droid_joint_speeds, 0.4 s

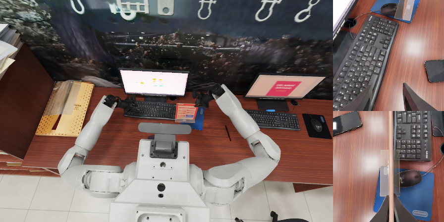R joints -43 -55 46 99 -11 -31 78, 562 -204 256, -3 55 -83, 100 -1 -4, 5. L joints 13 47 -16 -104 10 31 69, 545 204 218, 18 -73 -66, -97 -24 1, 38. Camera -116 -2 1331, 50 0 -86, 3 -100 2

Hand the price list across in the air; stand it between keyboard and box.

[-0.12, 0.40, 0.19, 0.10, 0.15, -0.38, -0.11, 1.00, 0.23, -0.01, -0.17, -0.07, -0.03, 0.05, 0.19, 0.44]
